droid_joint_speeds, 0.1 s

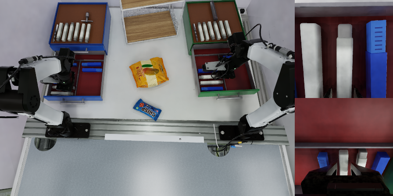R joints 10 95 60 -52 -18 -83, 274 -300 71, -2 31 -95, -100 -7 0, 27. L joints -1 88 40 -43 -17 -91, 220 445 30, 0 30 -95, 100 -2 0, 27. Camera -162 28 898, 35 1 -94, 1 -100 0

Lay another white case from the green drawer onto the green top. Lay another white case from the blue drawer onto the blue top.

[0.00, 0.00, 0.00, 0.00, 0.00, -0.01, 0.96, 0.00, 0.00, 0.00, 0.00, 0.00, 0.00, 0.95]
